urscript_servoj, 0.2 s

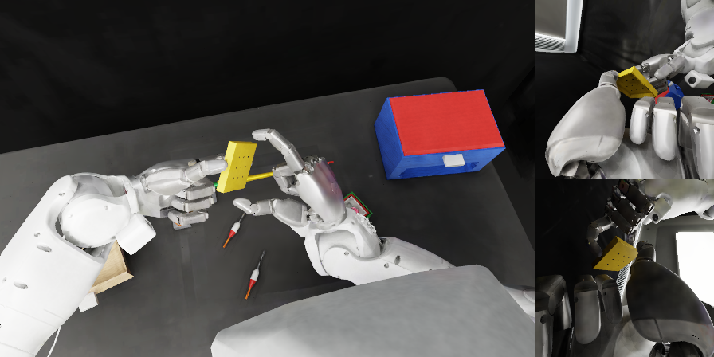R joints 39 -31 27 91 -95 -57 19, 443 30 318, 43 89 12, -72 42 -55, 92, tips -56 -44 200, -55 -151 199, -19 -77 100, 0 -79 94, 19 -84 81. L joints 55 -45 34 83 5 34 -34, 439 56 329, -31 -89 35, 34 -45 -83, 71, tips -53 60 200, -53 144 200, -17 76 101, 2 78 95, 22 81 85. Camera 191 52 875, 38 -8 -92, -20 -98 0
servoj([0.6845, -0.5491, 0.4665, 1.5841, -1.6648, -0.9981, 0.3356]) # right
rq_move(6) # right
set_thumb([-0.056, -0.044, 0.200]) # right
set_index([-0.055, -0.151, 0.199]) # right
set_middle([-0.019, -0.077, 0.100]) # right
set_ring([0.000, -0.079, 0.094]) # right
set_little([0.019, -0.084, 0.081]) # right
servoj([0.9596, -0.7800, 0.5861, 1.4503, 0.0837, 0.5981, -0.5916]) # left
rq_move(65) # left
set_thumb([-0.053, 0.060, 0.200]) # left
set_index([-0.053, 0.144, 0.200]) # left
set_middle([-0.017, 0.076, 0.101]) # left
set_ring([0.002, 0.078, 0.095]) # left
set_little([0.022, 0.081, 0.085]) # left

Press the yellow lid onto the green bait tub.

servoj([0.6201, -0.4739, 0.5746, 1.5592, -1.7525, -0.9222, 0.3317]) # right
rq_move(0) # right
set_thumb([-0.055, -0.044, 0.200]) # right
set_index([-0.055, -0.150, 0.199]) # right
rq_move(181) # left
set_thumb([-0.054, 0.059, 0.200]) # left
